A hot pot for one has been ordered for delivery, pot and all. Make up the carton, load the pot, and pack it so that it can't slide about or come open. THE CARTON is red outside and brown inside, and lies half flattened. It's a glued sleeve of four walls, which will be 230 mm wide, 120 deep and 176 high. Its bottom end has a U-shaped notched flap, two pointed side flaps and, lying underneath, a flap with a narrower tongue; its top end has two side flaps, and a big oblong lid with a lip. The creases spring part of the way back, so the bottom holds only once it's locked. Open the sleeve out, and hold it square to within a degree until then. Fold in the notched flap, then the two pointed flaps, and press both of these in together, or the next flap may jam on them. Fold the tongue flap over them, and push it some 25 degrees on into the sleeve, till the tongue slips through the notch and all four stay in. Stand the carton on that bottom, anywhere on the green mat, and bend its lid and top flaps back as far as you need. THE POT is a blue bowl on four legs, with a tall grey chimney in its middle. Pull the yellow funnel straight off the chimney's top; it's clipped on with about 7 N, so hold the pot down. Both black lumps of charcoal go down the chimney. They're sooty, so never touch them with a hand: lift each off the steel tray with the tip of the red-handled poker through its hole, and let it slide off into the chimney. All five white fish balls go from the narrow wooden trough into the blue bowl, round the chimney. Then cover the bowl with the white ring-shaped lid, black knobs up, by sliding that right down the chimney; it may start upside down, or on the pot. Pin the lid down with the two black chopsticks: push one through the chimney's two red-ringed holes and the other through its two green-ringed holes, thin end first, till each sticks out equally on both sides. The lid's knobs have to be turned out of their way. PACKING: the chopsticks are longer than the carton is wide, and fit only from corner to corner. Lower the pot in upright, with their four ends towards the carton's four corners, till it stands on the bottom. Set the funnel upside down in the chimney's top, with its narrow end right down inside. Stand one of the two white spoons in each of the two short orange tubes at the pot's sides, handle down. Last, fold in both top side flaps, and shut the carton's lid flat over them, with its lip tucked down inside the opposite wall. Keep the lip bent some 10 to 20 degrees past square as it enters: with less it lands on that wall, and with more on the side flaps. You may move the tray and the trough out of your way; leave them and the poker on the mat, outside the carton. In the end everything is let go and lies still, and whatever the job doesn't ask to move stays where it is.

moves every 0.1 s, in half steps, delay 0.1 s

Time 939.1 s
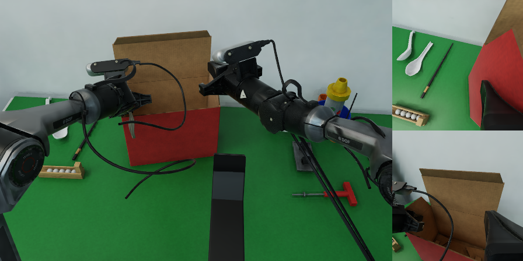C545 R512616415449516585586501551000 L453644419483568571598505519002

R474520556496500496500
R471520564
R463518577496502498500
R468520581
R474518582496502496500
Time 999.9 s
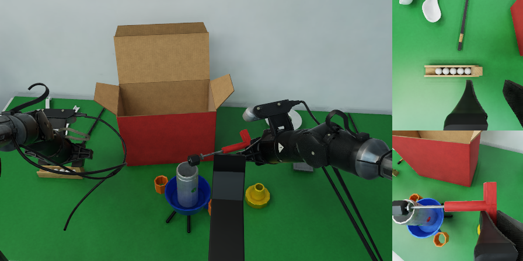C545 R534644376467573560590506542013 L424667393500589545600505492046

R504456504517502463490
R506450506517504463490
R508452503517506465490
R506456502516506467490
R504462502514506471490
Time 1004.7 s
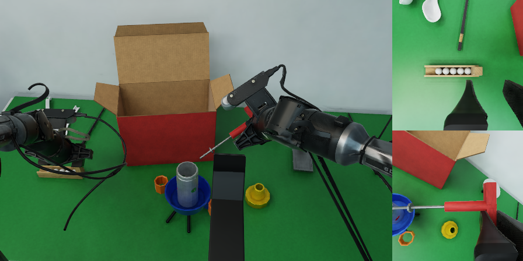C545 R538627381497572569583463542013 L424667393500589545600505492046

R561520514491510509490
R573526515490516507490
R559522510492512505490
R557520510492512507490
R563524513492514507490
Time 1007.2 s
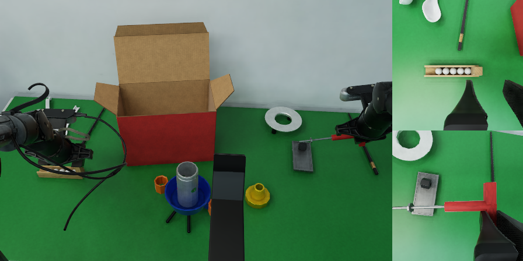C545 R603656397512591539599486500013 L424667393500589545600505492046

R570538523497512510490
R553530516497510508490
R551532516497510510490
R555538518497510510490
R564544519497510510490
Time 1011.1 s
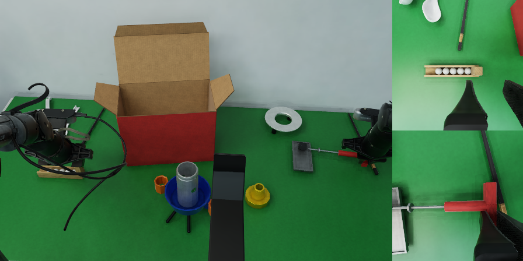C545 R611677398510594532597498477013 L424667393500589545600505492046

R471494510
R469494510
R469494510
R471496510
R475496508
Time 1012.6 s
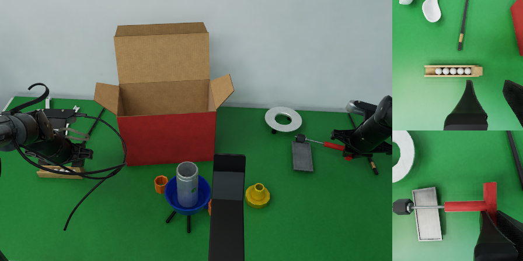C545 R601673400495593536596514476013 L424667393500589545600505492046

R504486504
R504486504
R504486504
R504488504
R504486504
R504488504
R504490504
R504490504
R504490504
R504492502
R504492502
R504492502
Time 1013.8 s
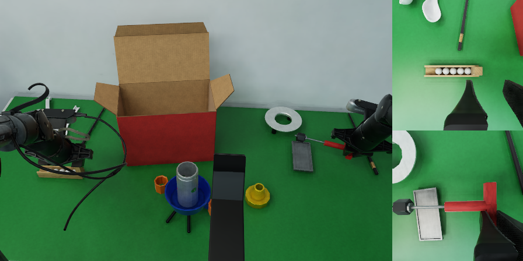C545 R601672401495593537596514477013 L424667393500589545600505492046

R502494502
R502494502
R502494502
R502494502
R502494502
R502494502
R502494502
R502496502
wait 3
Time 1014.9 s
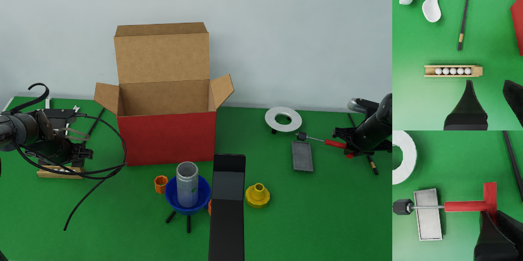C545 R602672401495593537596515477013 L424667393500589545600505492046

hold
R463474487506492500490
R426448475510484497490
R397432465514478497490
R383432464516474497490
R383436462516474497490
R385436460516474497490
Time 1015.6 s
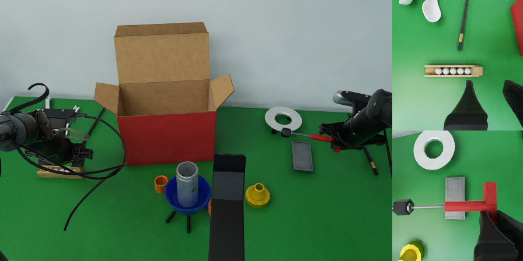C545 R587659396491589544598515490013 L424667393500589545600505492046

R397446463516476497490
R411456468514478497490
R424464471512480497490
R449480482508488497490
R447480482508486499490
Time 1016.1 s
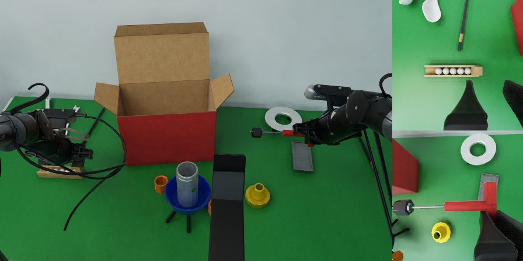C545 R567647389483584551599514509013 L424667393500589545600505492046

R438480478510484499490
R426474473512480499490
R444482480510486499490
R442486480512486501490
R434486479512484501490
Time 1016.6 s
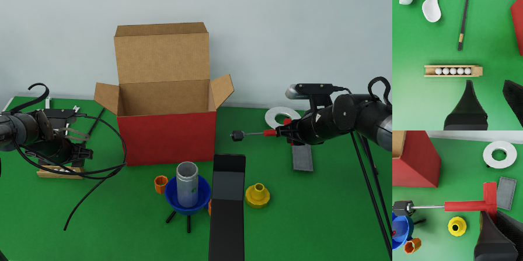C545 R556642385477581554597514521013 L424667393500589545600505492046

R420484474514480501490
R441490482512484501490
R447498482512486501490
R447504484512486503490
R447506482512486503490
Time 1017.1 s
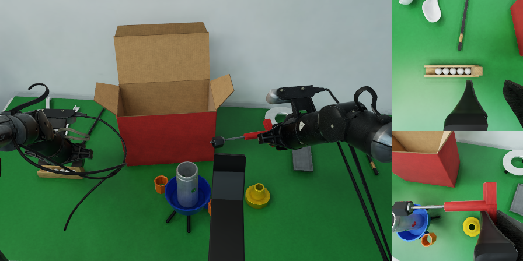C545 R544640380469576557594513533013 L424667393500589545600505492046

R451506486510488503490
R459506489510490501490
R469504492508492501490
R479510493506496502490
R484516495
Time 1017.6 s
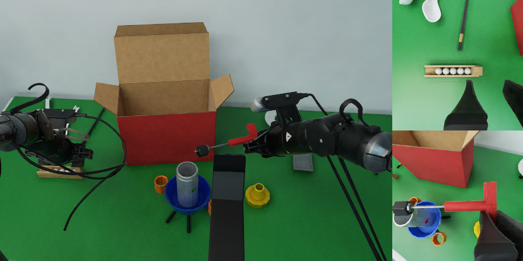C545 R537640378464572559591513540013 L424667393500589545600505492046

R486520495504496500490
R486522497
R486524497
R488524497502496500490
R490522499
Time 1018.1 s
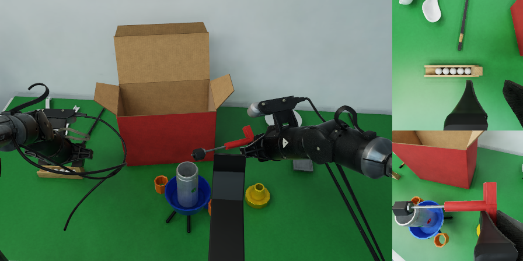C545 R535642377463571560590513541013 L424667393500589545600505492046

R492520499
R494518498
R494518498
R494518498
R494516498
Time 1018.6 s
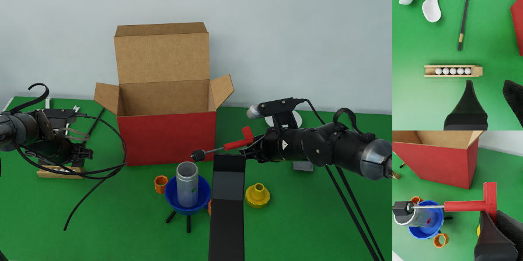C545 R535642377463570560590512541013 L424667393500589545600505492046

R494516498
R494516498
R494516498
R494516498
R494516498
R494516498
R494516498
R494516498
R494514498
R496510500
R498506500
hold
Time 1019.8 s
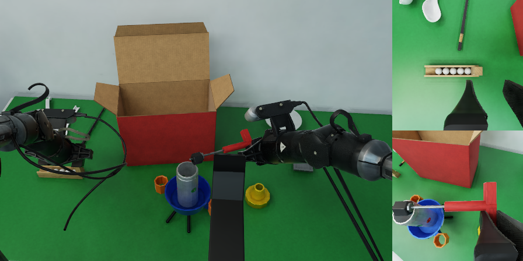C545 R535644377463571560590512542013 L424667393500589545600505492046

hold
hold
R500490498505500488490
R500478498510502475490
R502466500514504467490
R506454504517504463490
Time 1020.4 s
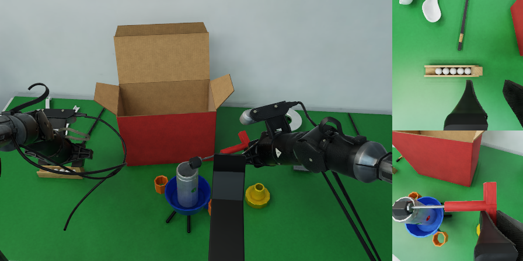C545 R533643376469572562590502543013 L424667393500589545600505492046

R508450505519504463490
R510452505519504463490
R508454503518506467490
R504458504516506471490
R502460502514506471490
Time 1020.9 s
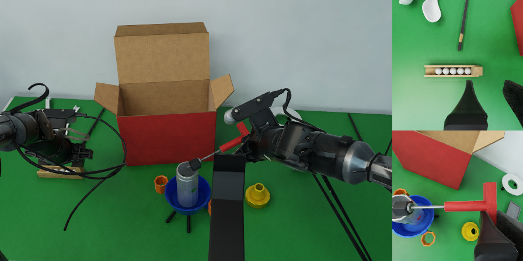C545 R532635376486570570587476542013 L424667393500589545600505492046

R502462502514506473490
R502462502514506473490
R502462502514506473490
R500460502514506473490
R502460500514506473490
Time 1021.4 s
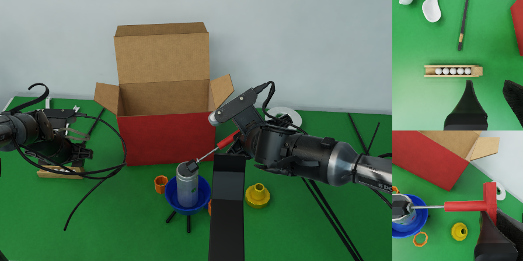C545 R529629375497566575581458540013 L424667393500589545600505492046

R506468502511506481490
R510478503507506487490
R510484505506504494490
R510488505504504496490
R508488505504504496490
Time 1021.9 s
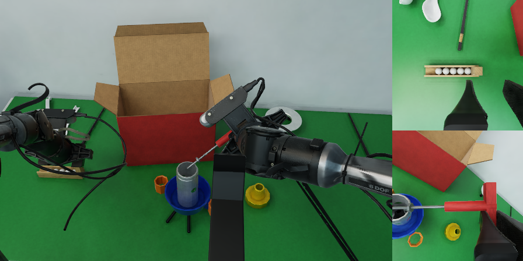C545 R529627374502564577579451538013 L424667393500589545600505492046

R508488505504504496490
R508488505504504496490
R510488505504504496490
R510488505504504498490
R508490503
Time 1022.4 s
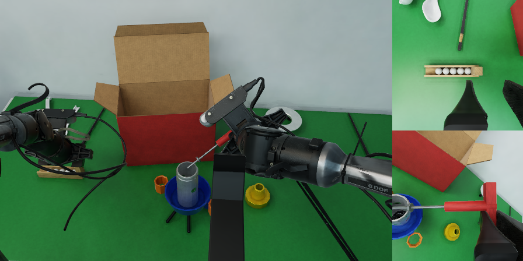C545 R529626374503563577579451538013 L424667393500589545600505492046

R506490504
R506490504
R506490504
R506490504
R506490504
R506492502
R504496502
R504498502
hold
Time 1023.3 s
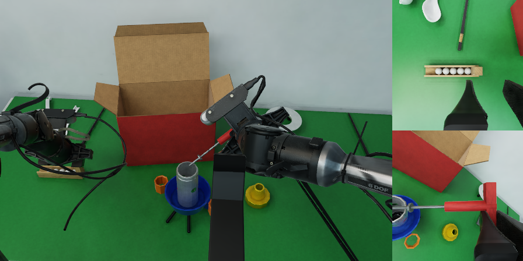C545 R529625375504563578578450536013 L424667393500589545600505492046

hold
R511498511493494511490
R518498523483490521490
R532508526478488528490
R540514521476488530490
R551528506478494522490
R560544496479500512490
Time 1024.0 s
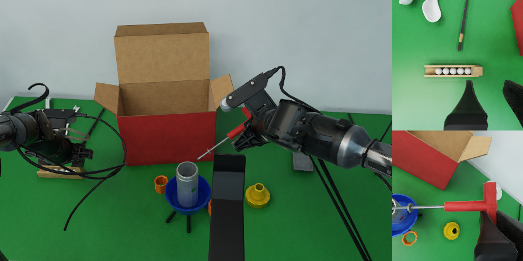C545 R537627380494572570582464544013 L424667393500589545600505492046

R561550488482504507490
R563552487484508507490
R563548487484510507490
R563546489487510509490
R563546489487512509490
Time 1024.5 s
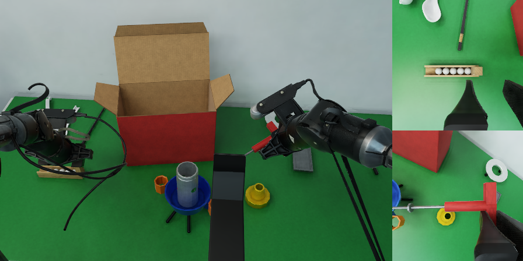C545 R552638378496581558586473543013 L424667393500589545600505492046

R563548489487514511490
R561546490487514511490
R563546489489516511490
R564548491489516513490
R562550492489518513490
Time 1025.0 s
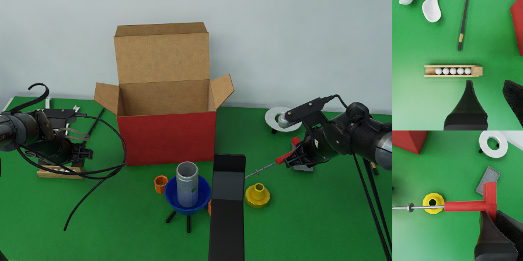C545 R567648376499587550591481536013 L424667393500589545600505492046

R562552492489518513490
R564556491489520513490
R562556492489520513490
R562558492489522513490
R563558489489524513490
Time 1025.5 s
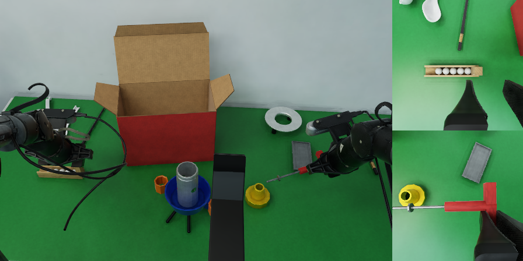C545 R580657374499591542597490524013 L424667393500589545600505492046

R563556489491524513490
R564556491493526513490
R564558491493526513490
R560556492493524513490
R540538493497516510490
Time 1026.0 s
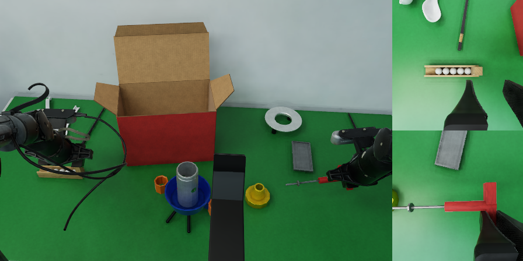C545 R593668372499594535600498508013 L424667393500589545600505492046

R522540496498512506490
R512542499500508504490
R512546497500508504490
R510536497500506504490
R506530498
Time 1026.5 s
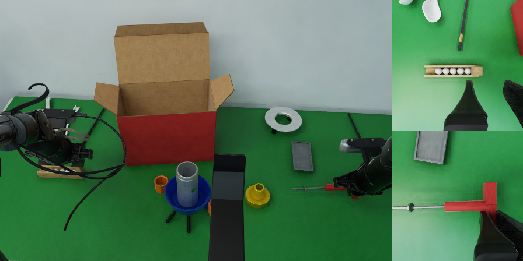C545 R596675372498594534600501504013 L424667393500589545600505492046

R504526498
R504526498
R504526498
R502520498
R502520496
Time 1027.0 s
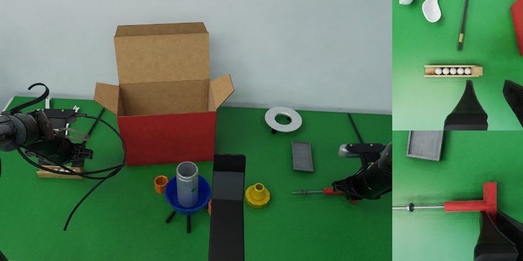C545 R597679372497594534600502504013 L424667393500589545600505492046

R502520496
R502520496
R504516496
R502510496
R504508496502504500523
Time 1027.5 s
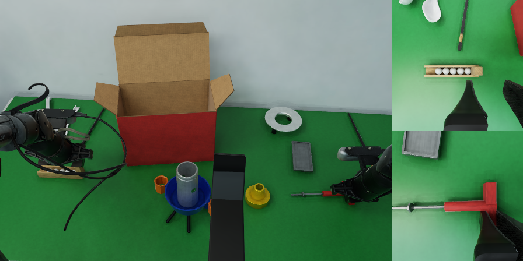C545 R596681372497594534600502504013 L424667393500589545600505492046

R504508494500504500523
R502508494500504500517
R502508494
R502508494
R502508494
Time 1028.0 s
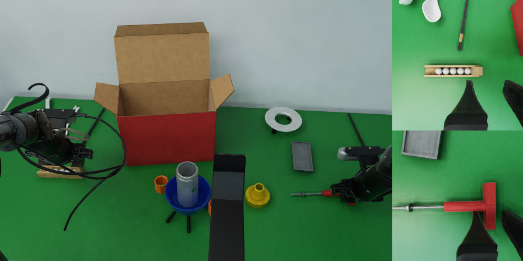C545 R597681373498594535600501504034 L424667393500589545600505492046

R502508494
R502508494
R502508494
R502508494
R502506494
R502504496
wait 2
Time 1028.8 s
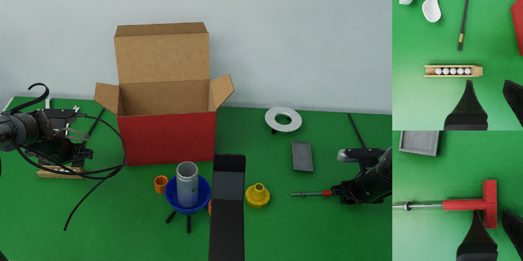C545 R597682372498594534600501503034 L424667393500589545600505492046

hold
R499472492 L499518508
R499446486 L499534516498498500500
R499448486 L499532516
R501444486 L499526518
R503444490 L501518518
R504440494 L501518518
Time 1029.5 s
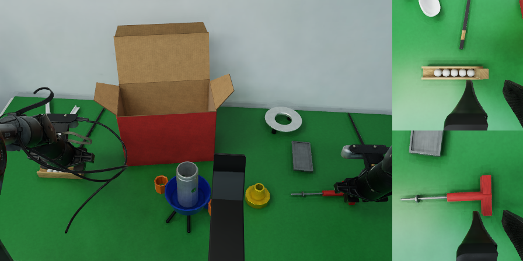C545 R596675369497594533600502502034 L424673394499590543600505492046

R502448496 L503514516
R502464498 L503514516
R502476502 L505514516
R504484504 L505516516
R504484504 L505510514
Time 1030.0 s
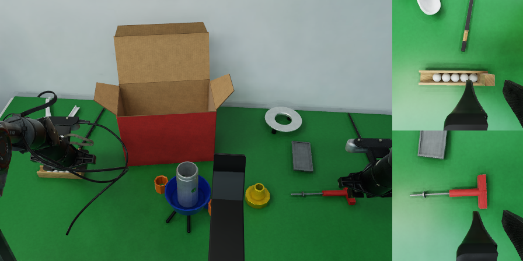C545 R596670368497594533600503502034 L423677396499590543600505493046

R504484504 L505508512
R502484506 L505508514
R502484504 L505512514
R502484504 L507510514
R502484506 L507506510
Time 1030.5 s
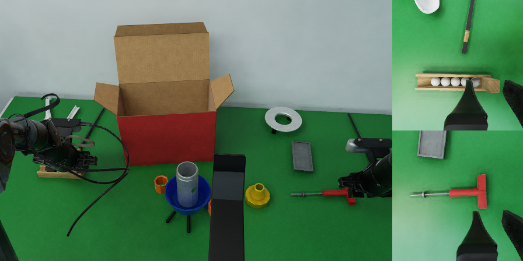C545 R596670368497594533600503501034 L423680398499590543600505493046

R502486506 L507500508
R502486506 L504498506504500500460
R502486506 L504498506502500500460
R502486504 L504498506502500500469
R502486504 L504500504502500500487
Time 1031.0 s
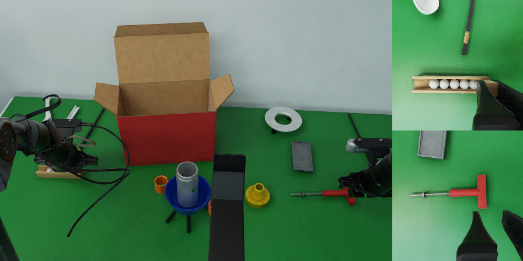C545 R596669368497594533600502501034 L424680398499590543600505493013

R502486504 L504500504502502500487
R502488504 L504500504502502500487
R502490504 L504500504
R502490504 L504500504
R502490504 L504500504
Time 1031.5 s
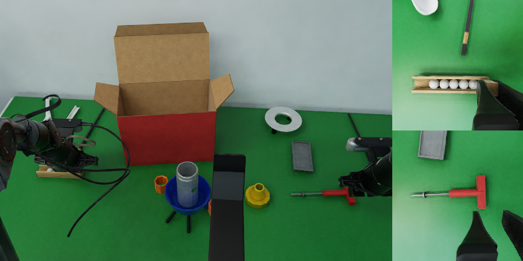C545 R596669368497594534600502502034 L424680398499590543600505493014

R502490504 L504500502
R502490504 L504500502
R502490504 L504500502
R502492502 L504500502
R500494500
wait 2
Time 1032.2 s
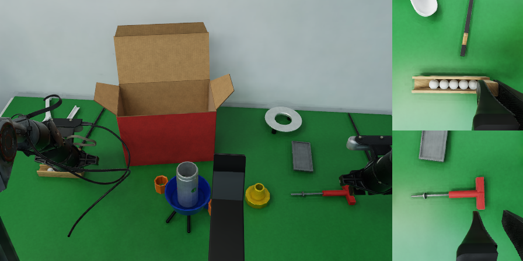C545 R597668368498594534600502502034 L424680399499590544600505492014

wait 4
L503486486501500508490
L504472472501500518490
L525446462501504518490
L541426463501510516490
L564416465501514508490
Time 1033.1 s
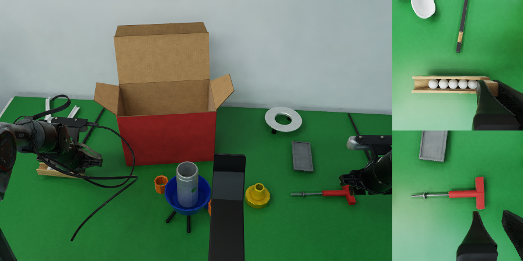C545 R597668368498594534600502502034 L427675396494589545599512491014

L576414466498516504490
L582412470500518502490
L586410472500520502490
L588414472502522502490
L590418469500522502490
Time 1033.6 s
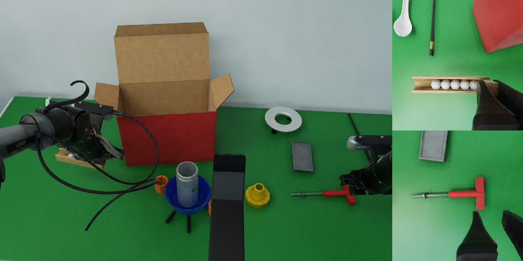C545 R597668368498594534600502502034 L447657389500589545596513476014

L592420469502524502490
L592422469502524502490
L584432472502520502490
L574440475502518502490
L563448479502514502490
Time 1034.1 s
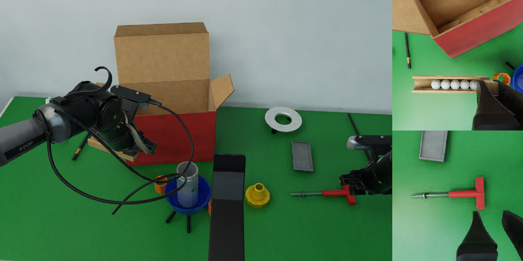C545 R597668368498594534600502502034 L468644384508589545590512459014

L561454480502514502490
L565458479500514504490
L563464479500514504490
L565468479500512504490
L567470479500512502490
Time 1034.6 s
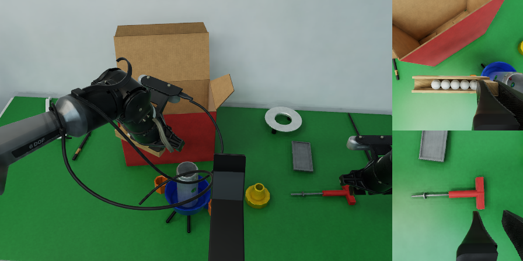C545 R597668368498594534600502502034 L482637380513589544585512449014

L565472481500510502490
L565474479502510504490
L567476477502510504490
L565478479502510504490
L567482477502508502490
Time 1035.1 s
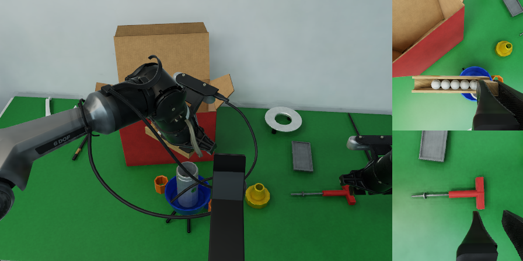C545 R597668368498594534600502502034 L500632374518589542579512440014

L569484477502508502490
L566488475502508502490
L566496473500506502490
L566502471500504502490
L560504474502504502490
